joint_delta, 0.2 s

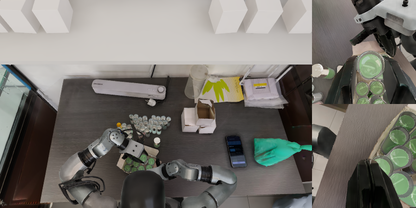R joints -54 -58 54 -47 38 42 36, 127 12 100, -19 71 -68, 96 27 1, 0. L joints -80 67 -53 -17 -49 26 -76, 198 26 188, -37 -68 -64, -88 48 1, 29. Camera 53 -16 1038, 42 -1 -91, 0 -100 1

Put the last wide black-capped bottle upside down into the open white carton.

R505500508502495506494500 L509499497503507491505471
